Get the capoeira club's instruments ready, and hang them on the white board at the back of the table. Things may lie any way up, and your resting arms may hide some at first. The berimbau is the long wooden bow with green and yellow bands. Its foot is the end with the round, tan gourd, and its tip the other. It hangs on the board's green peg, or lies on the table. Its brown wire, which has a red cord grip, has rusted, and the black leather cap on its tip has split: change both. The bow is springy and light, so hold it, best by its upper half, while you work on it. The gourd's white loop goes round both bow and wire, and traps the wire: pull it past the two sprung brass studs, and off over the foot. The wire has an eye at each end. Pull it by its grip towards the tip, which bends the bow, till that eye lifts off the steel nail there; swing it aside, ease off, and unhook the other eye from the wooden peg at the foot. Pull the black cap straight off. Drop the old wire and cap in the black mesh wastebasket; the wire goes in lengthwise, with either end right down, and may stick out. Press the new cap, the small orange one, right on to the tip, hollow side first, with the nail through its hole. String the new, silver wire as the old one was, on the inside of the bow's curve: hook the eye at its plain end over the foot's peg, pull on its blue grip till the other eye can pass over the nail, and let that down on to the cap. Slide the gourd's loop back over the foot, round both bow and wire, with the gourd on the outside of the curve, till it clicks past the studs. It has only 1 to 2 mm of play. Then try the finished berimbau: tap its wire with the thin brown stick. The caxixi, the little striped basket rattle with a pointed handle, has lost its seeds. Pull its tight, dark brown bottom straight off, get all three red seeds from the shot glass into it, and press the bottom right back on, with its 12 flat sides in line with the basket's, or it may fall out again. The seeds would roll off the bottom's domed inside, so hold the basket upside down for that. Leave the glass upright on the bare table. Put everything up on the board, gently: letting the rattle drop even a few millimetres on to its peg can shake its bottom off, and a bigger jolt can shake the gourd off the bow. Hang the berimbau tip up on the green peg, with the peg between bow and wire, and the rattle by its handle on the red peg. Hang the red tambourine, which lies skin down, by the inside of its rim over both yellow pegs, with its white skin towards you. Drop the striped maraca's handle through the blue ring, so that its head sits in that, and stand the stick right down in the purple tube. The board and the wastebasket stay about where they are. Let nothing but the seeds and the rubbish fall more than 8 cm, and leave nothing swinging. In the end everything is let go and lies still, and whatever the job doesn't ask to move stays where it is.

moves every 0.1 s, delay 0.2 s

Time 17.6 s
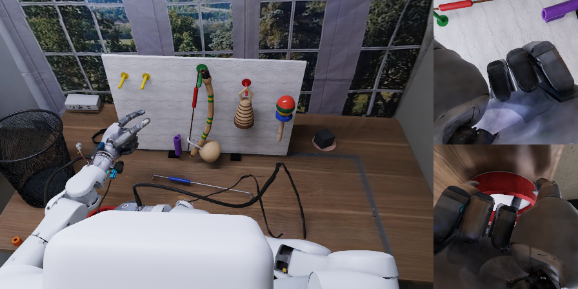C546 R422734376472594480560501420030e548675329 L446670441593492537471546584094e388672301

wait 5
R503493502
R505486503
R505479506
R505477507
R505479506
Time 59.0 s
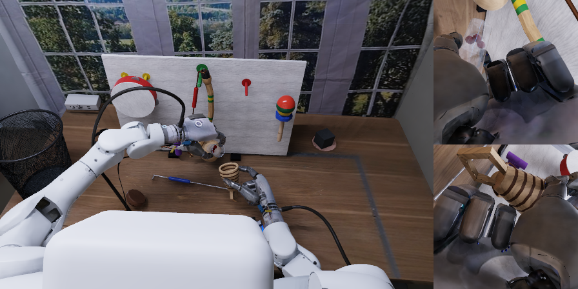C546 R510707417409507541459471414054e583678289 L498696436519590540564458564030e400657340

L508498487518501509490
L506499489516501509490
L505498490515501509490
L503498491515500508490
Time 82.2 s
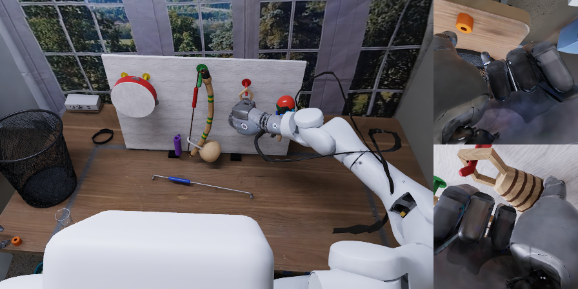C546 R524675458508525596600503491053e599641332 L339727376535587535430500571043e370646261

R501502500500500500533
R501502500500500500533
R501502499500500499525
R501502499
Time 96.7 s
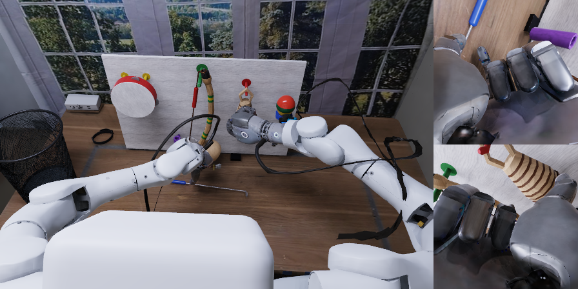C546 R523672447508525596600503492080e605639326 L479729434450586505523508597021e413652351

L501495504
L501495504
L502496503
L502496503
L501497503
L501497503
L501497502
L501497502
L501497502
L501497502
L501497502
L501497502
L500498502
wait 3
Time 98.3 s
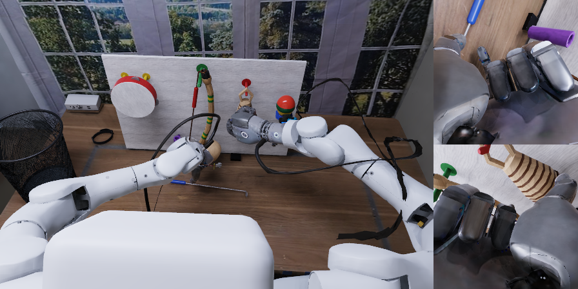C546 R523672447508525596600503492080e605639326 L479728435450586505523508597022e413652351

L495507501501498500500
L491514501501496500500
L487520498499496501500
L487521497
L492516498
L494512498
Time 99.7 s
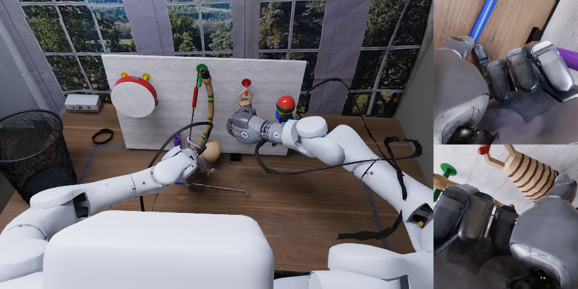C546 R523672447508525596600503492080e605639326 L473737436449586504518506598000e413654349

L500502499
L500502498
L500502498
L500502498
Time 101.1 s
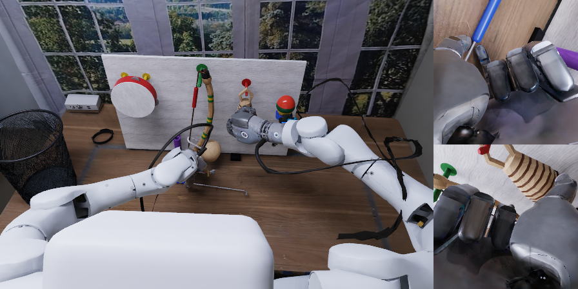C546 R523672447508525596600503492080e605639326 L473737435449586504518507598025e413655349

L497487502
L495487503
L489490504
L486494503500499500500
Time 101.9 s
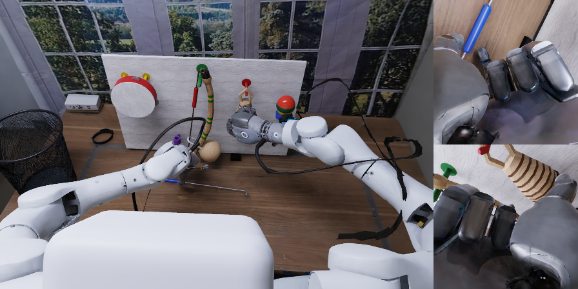C546 R523672447508525596600503492080e605639326 L466732436449586503517507598026e408652348

L502498501
L501498501
L502498501
L501498501
L501498501
L501498501
L502498501
L502498501
L501498501
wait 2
L502503502
L502508503
L501511502
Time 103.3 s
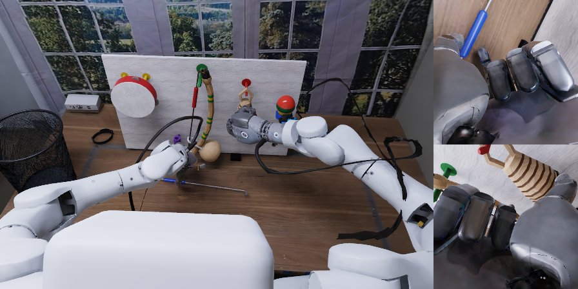C546 R523672447508525596600503492080e605639326 L465732436449586503517507598027e407652348

L500512500
L500511498
L500509498
L500505499
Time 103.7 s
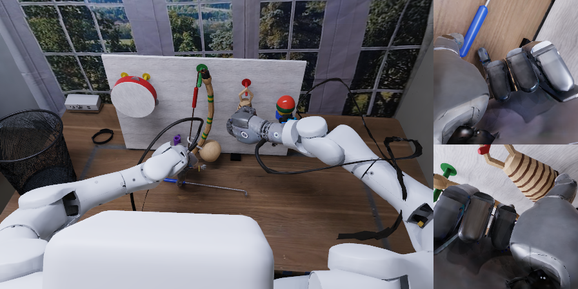C546 R523672447508525596600503492080e605639326 L466735438449586503517506598027e408653348

L500503499
L500503499500500500472
L500503499500500500472
L500503499
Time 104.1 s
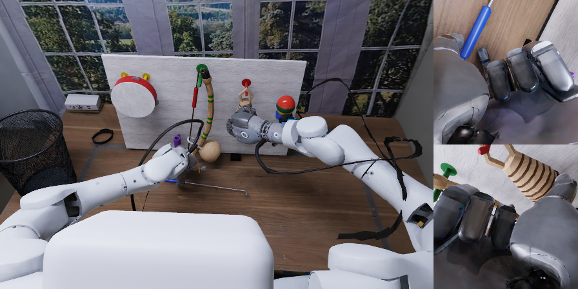C546 R523672447508525596600503492080e605639326 L466736438449586503517506598005e409653348

L499503498
hold
hold
hold
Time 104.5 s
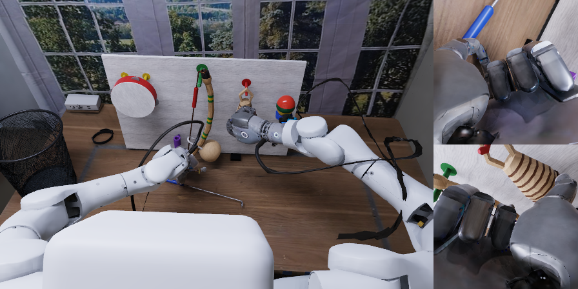C546 R523672447508525596600503492080e605639326 L466737438449586503517506598000e409654348

L500496499
L500491499
L500488499499503495526
L499488500498505490526
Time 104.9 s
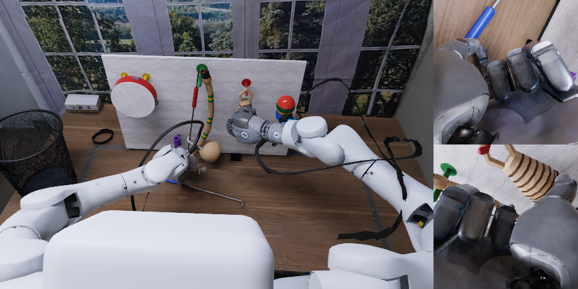C546 R523672447508525596600503492080e605639326 L466736436449586503517507598000e407653347

L495490501498506488515
L495492499497507487500
L495495498497506488500
L494496500498505491500
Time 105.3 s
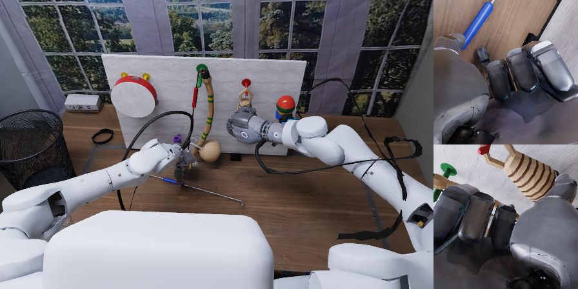C546 R523672447508525596600503492080e605639326 L467733435465594503528508596023e401651346

L495498500499503495500
L496499501
hold
hold
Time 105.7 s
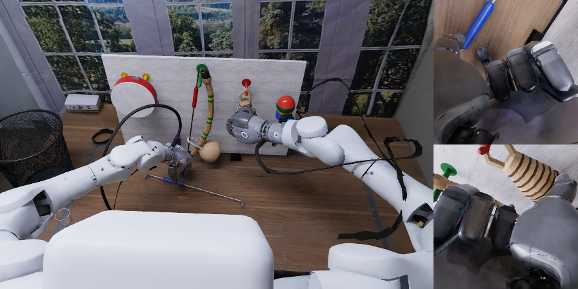C546 R523672447508525596600503492080e605639326 L466732435473596503533507594023e396649344

hold
L499505500501499500500
L498511500502499500500
L498514499
L498514499
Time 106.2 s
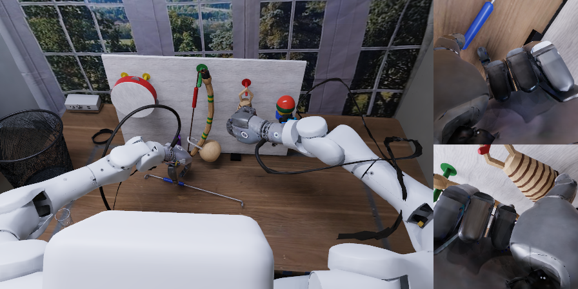C546 R523672447508525596600503492081e605639326 L465733436474596504533505594023e396650344

L500510500
L501508500
L501505499
L500502499
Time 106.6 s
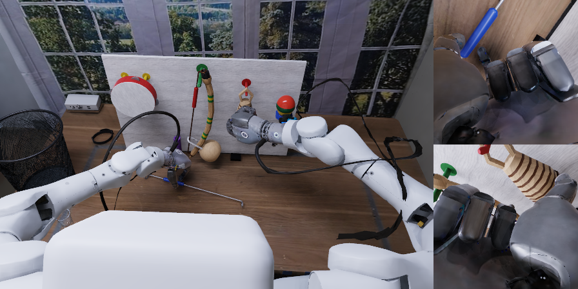C546 R523672447508525596600503492081e605639326 L465737436474596504532505595023e397651343

L500502499
L500502499
L500502499
L500502499
L500502499
L500502499
hold
L500502499
L500502499
L500501499
L500502499
L500502499
L500501498
L500503498500500500490
L499505497500500500490
L499505497
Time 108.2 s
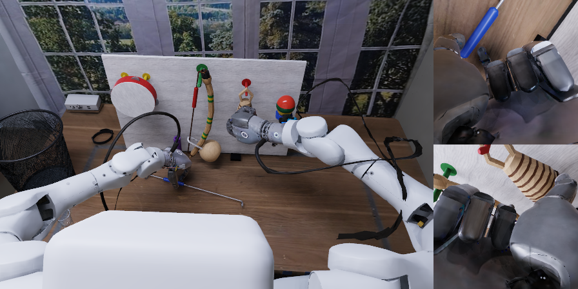C546 R523672447508525596600503492081e605639326 L465737436474596504532505595020e397651343

L499504497
L499504497500500500486
L499505497499500500486
L499504498499500501493
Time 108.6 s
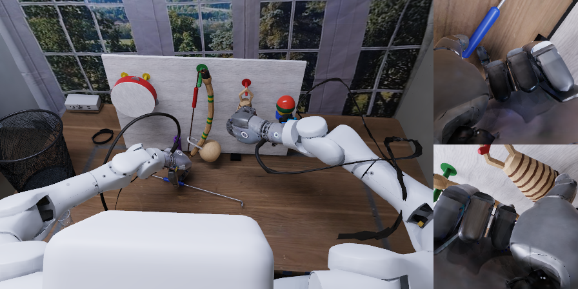C546 R523672447508525596600503492081e605639326 L465738436474597505533504594010e397652343

L498504498499500501494
L498504498499500501494
L498504498
L498504497
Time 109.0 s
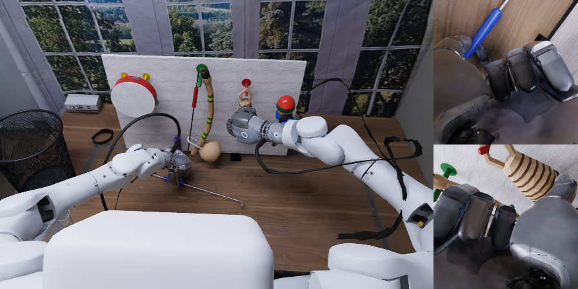C546 R523672447508525596600503492081e605639326 L465738436474597505533504594010e398652343

L498504497
L498504497
L498504497
L498504497
L498504497
L498504497
L498504497
L498504497
L499493497
L499482497
L502467497503505501494
L506455499507509502494
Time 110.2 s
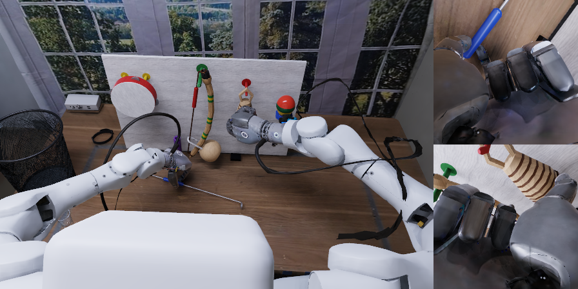C546 R523672447508525596600503492081e605639326 L465737434473596502533507594010e396650343

L512452494511518505494
L516452488513526508494
L518456484514529509494
L517458485515528508494
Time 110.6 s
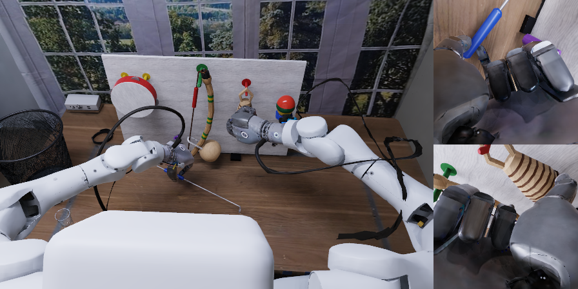C546 R523672447508525596600503492081e605639326 L468721430469593522554499584010e389644341

L517461484514528508494
L517463484514528509494
R513499492494500502500 L517465485515528509494
R526498483488501504500 L517466484514528508494
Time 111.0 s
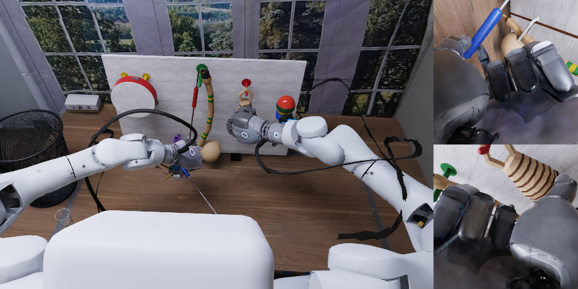C546 R523672447508525596600503492081e606637324 L475706423473581552584493554010e384637341

R530494474482502506500 L517469483514528509494
R524492465477501509500 L517470485515528509494
R506489463475501509460 L518473483514528508494
R492488466475502509460 L517474483514527508494
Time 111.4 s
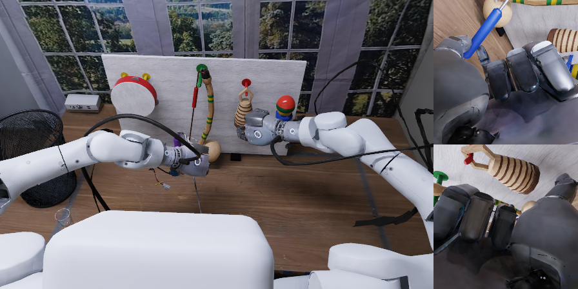C546 R532673434504551586599510489081e609631322 L482696416490566575599498515010e381630341

R471488466476501509469 L515478485513525508494
R461490469477501508484 L515482486512523508494
R451492473480501507500 L511488489509518506494e501497502
R448495476482501506500 L510491491506513504494e501499501
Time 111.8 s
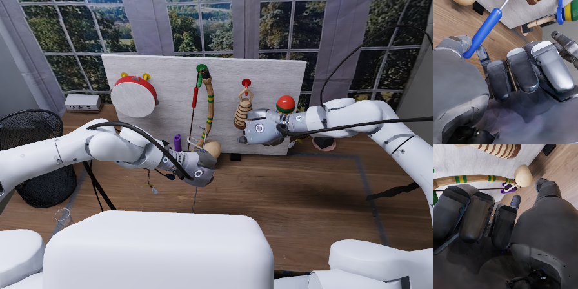C546 R522669419497579561596519481023e607629326 L487688410513551585597510479010e381626342

R450498480486500505500 L506494496503506501494
R456499485489500504500 L504496498
R466500490492500502500 L502496500
R475499493494500501500e486508512 L502496500
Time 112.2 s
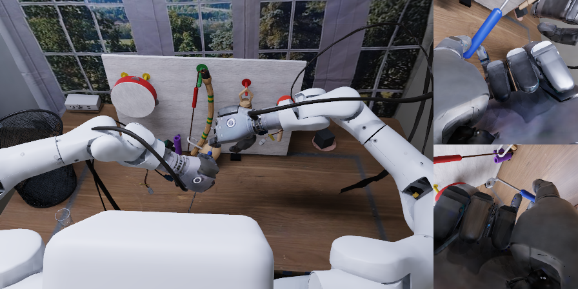C546 R501668411490590543595522476023e600632336 L489687407521547586594515469010e381625342

R488499498 L501496500
R496499500 L501496501
L501497501
L502497501
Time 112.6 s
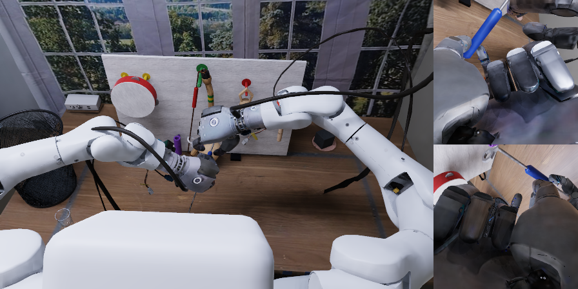C546 R495668409489592538594521475023e596634340 L489687407521547586594515469010e381625342

L502496501
L501496501
L501497501
L501496501
L502496501
L502497501
L501496501
L501496501
L502497501
R500510504500500502500 L502497501
R499520507499500503500 L501496501
R499527507 L501496501
R497527507498499501500 L502497501
R497521505 L502496501
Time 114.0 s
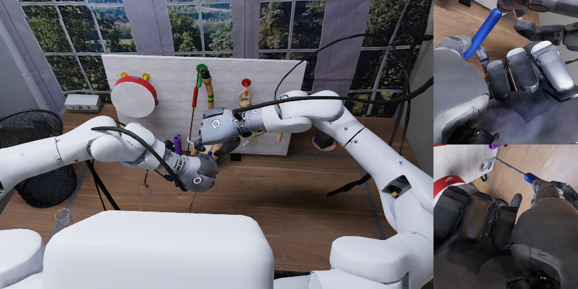C546 R495673412487592538594524474023e595637339 L489687407521547586594515469010e381625342

R499514503 L501496501
R499506501500500500477 L501497501
R499503499500500500477 L502497501
R500502499500500499493 L501497501
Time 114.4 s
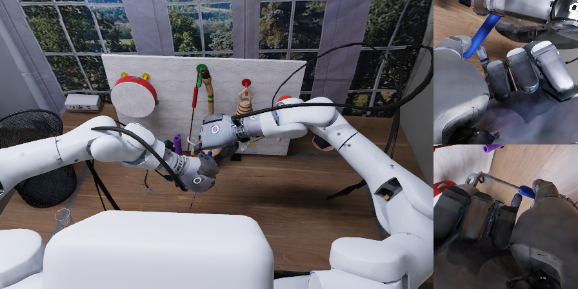C546 R494679414486592537593525474011e593639340 L490687407521547586594515469010e381625342

R500502499500500499493 L501496501
R500502499500499500493 L501496501
R500502499 L501496501
L501496501
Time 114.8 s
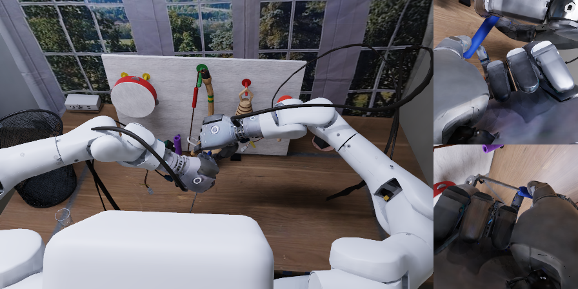C546 R494679414486592537593525474010e593639340 L490687407521547586594515469010e381625342

L501496501
L501497501
L501497501
L501497501
L501497501
L501497501
L501497501
L501498501
L501498501
L501498501
L501498501
L501498501
L501498501
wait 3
L501499501500500500519
L501499501500500500519
L500499501501500500510
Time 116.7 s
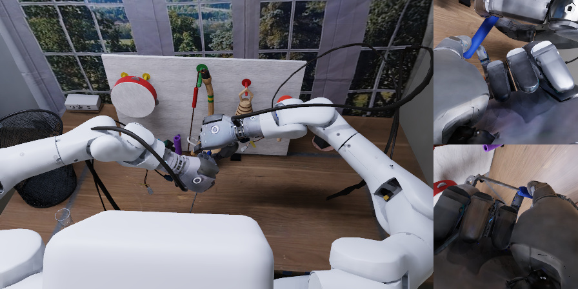C546 R494679414485592537594525475010e593639340 L490687407521547586594515469012e381625342

R498497500 L497505498
R498497500 L497506498
R499497500 L497507498
R499497500 L497507498
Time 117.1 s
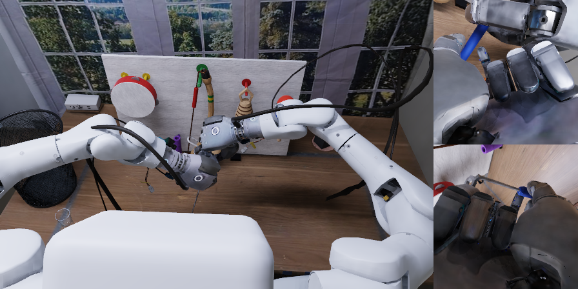C546 R494680414486592536594524475010e593639340 L491684408522546586594514469023e380625342

R499497500 L497507498
R498497500 L496502491
R498497500 L494498485
R499497500 L494494479
R499497501 L494492477
R499497501 L496493481
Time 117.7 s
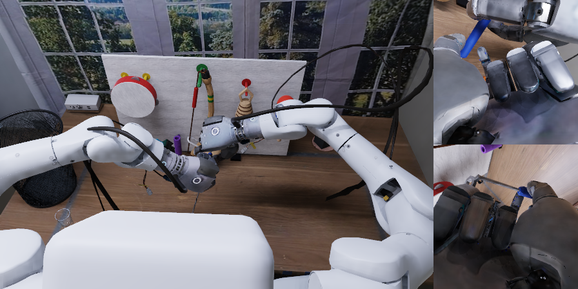C546 R494680413486592536594524475010e593639340 L489683403521546586594514469023e379624340

R499497501 L496495486
R499497502 L497498492
R499496502 L498500496
R499496502 L499501498
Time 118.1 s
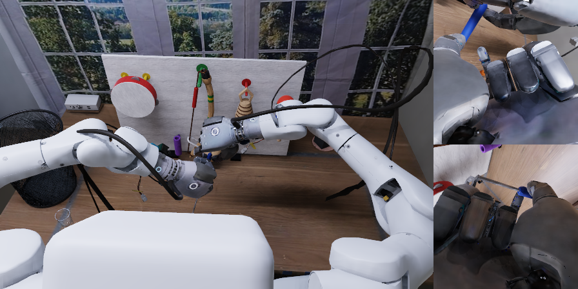C546 R494680413486592536594524475010e593639340 L488680398521546586594515469023e376622337

R499497501 L499502498
R499497501 L499502498
R499496502 L499502498
R499496502 L499502498
R500496502 L499502498
R499496502 L500502498
R499496502 L500502499
R499497502
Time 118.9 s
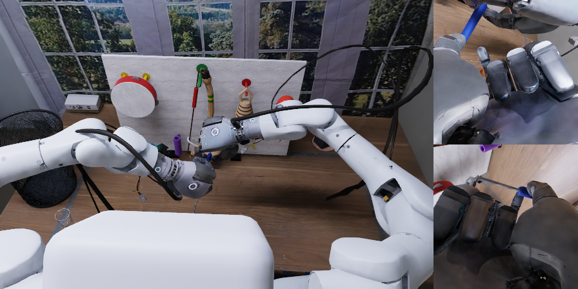C546 R494680413486592536594524475010e596640337 L488680398521546586594515469023e376622337

R499497502
R499496502
R500496502
R515500493499504505494
R531504485498507510494
R547510477496510513494
R553512472495511516494
R558515471495513517494 L502501517504499499515
R560517471494514518494 L503502534509497498515
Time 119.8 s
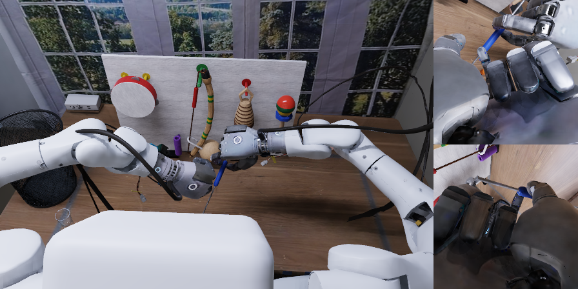C546 R511683405474590534584539463010e607637320 L487681398521546586594515469023e376623338

R561520473493516519494 L505505550513495497507
R561523475492518518494e511476457 L507508557515494497500
R563526478491520518494e504495459 L507509560515494497500
R569524480491523521494e502502461 L508510559515494496500
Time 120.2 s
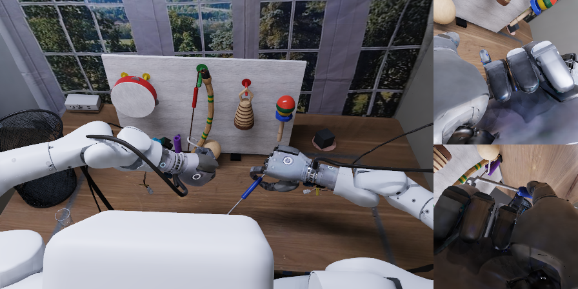C546 R531688395459584535564554446010e616628300 L489680414518531593596517476036e379626339

R579526483490528522494e500509458 L507509555514494496500
R581530485488530521494e498520454 L506511549512495497500
R573530489488529518494 L505508537509496498500
R562523496490528516494 L504507528507497498500
